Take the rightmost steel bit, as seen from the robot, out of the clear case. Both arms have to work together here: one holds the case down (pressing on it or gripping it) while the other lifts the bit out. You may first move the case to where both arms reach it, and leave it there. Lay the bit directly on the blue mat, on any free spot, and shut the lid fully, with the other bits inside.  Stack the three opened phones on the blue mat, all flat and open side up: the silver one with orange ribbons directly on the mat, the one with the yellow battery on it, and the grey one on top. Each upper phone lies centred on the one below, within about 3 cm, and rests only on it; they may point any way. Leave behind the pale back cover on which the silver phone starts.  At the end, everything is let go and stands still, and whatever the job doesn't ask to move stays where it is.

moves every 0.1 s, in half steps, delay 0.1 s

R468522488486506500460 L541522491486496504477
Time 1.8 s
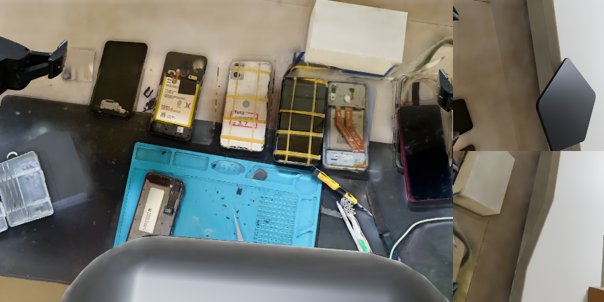C580 R593694315484559579598503517108e573657191 L431697329529561574593500463108e432658207

R437546478473510497460 L580544480473492507477
R413548479471510497460e481504512 L612544480469494508482
R414548476469510498460e484504520 L611544482469492508495e528504545
R414546476469508498460 L613542484471492508500e535502554
R413546481470510500469 L604544481469494510500
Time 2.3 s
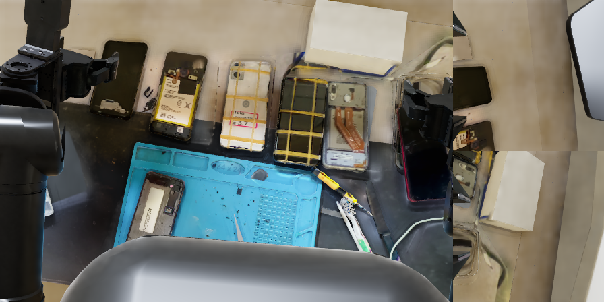C580 R576708307495579561600502505040e568658195 L452711323516582555596499473085e440659215

R413546481470510500484 L611546482469494508500
R417546478469510498494e463502545 L609546482469492508500
R425540481476510499500e491500537 L589538485473494507500
R442534485480508500500 L571534487475494507500
R460526489484504500500 L552524494482496504500
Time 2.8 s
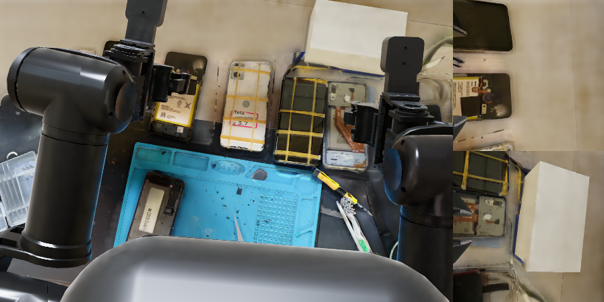C580 R557720301502592539600500494024e560659204 L477722317507594532598500480085e448658229

R471518494488504499500 L534518498488496503500
R484508498494502499500 L518510500494498503500
R494504501 L506504501
hold
hold
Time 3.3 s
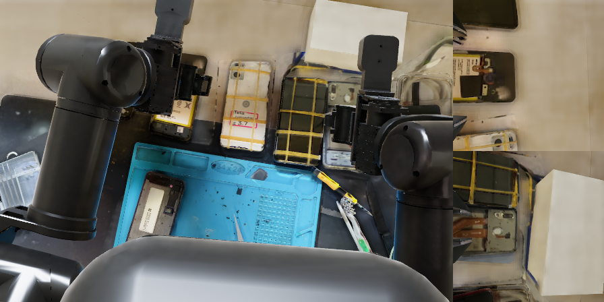C580 R554722300503594534600500493024e560659208 L481724316505596527598500482085e449656235

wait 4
R502504502
R502510504
R502512502
R502512502e531498502
R504514501e536498502
R510514501
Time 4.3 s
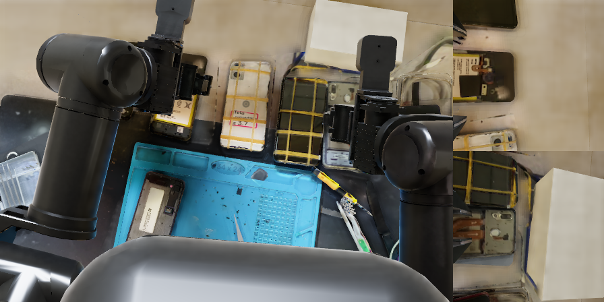C580 R554725301503594534600500493024e564658208 L481724316505596527598500482085e449656235

R502512502
R500514502
R502514502500498500500e533496504
R504512501e539494505
R508514501
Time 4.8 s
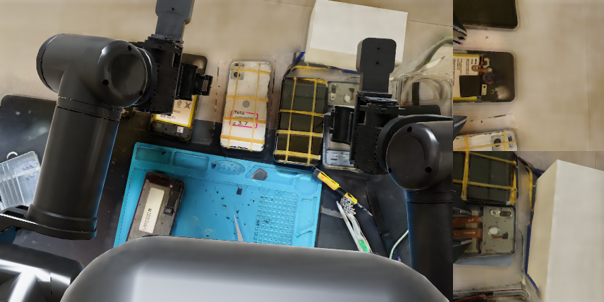C580 R555728301502594534600500493024e569658209 L481724316505596527598500482085e449656235

R502510500
R500506498
R500504500e529494504
R500504500e535492506
R506506499
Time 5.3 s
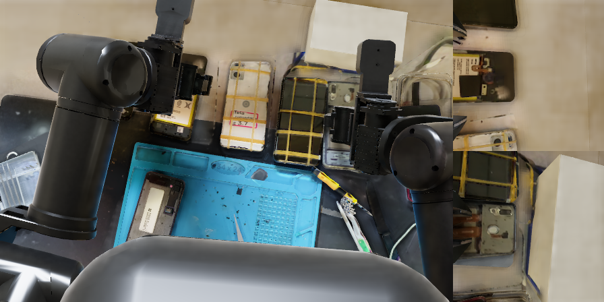C580 R555730301502594534600500493024e574657210 L481724316505596527598500482085e449656235

R500504500
R498506500
R498506498e521494503
R500500500
R500500500500500500500
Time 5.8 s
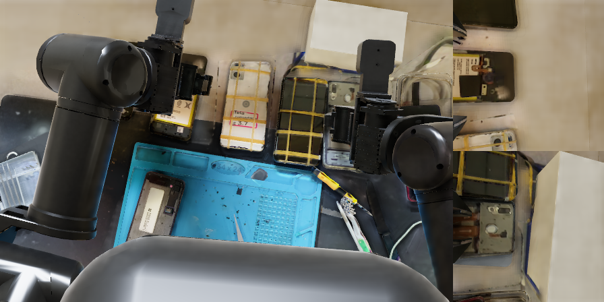C580 R555730302502594535600500493024e577656210 L481724316505596527598500482085e449656235

hold
hold
R498504498
R498506498
R507506495
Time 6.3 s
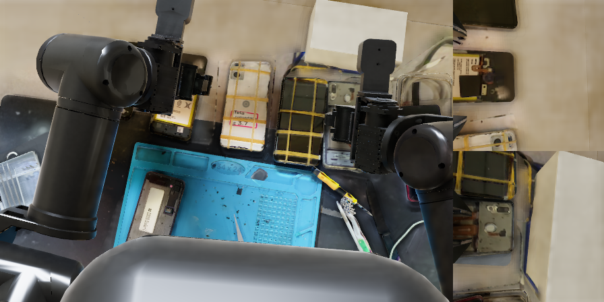C580 R555730302502594535600500493024e578656211 L481724316505596527598500482085e449656235

R515506490
R523506487
R529506486e532492494
R531506486e533490494
R531506486
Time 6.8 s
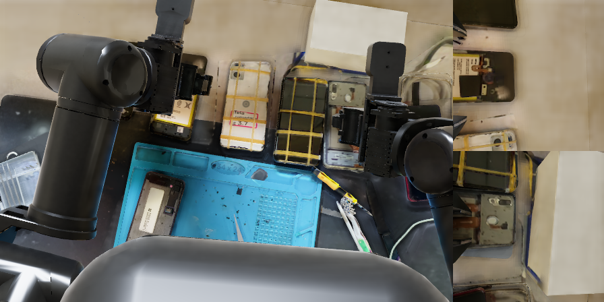C580 R559730301502593536600501493024e582655209 L481724316505596527598500482085e449656235

R525504487
R525504487
R519506490
R511504495
R507494495
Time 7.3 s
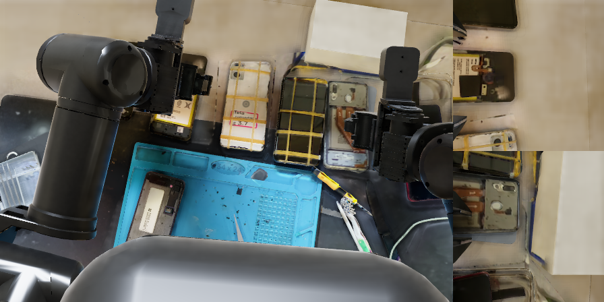C580 R563730300502593535600501493024e585654208 L481724316505596527598500482085e449656235

R507482495
R499484494500500500540
R495490493500500500540
R490496487498500500540
R491496489500500500530
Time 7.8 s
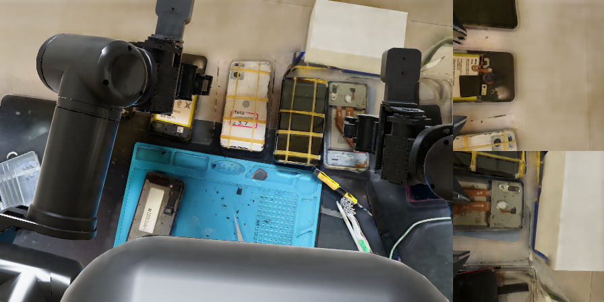C580 R563728297503594534600500493059e585654207 L481724316505596527598500482085e449656235

R491496489500498500518
R491496489500498500508
R493498495
R498500496
hold
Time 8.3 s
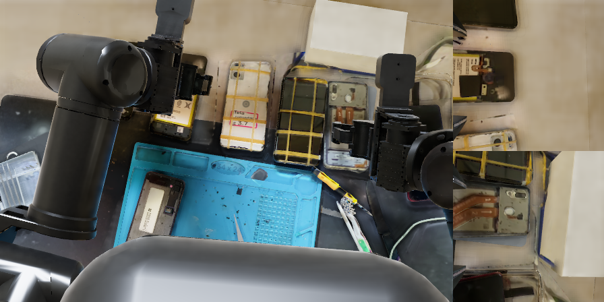C580 R561728295502594534600499494083e585654205 L481724316505596527598500482085e449656235

hold
hold
hold
R491500507500500502460
R482502514500502502460
R476504519500502500460
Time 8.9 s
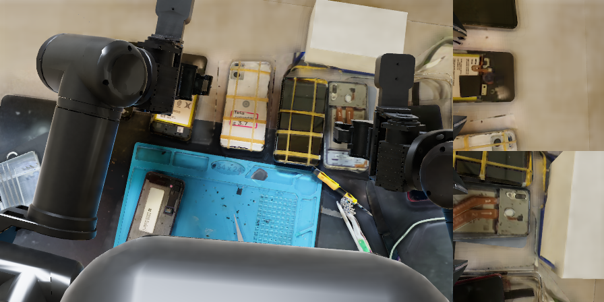C580 R560728296502594534600500494063e584654206 L481724316505596527598500482085e449656235

R476504519500500500470
R478502519500500500482
R478502519500502500492
R484508514
R489512511e508496515
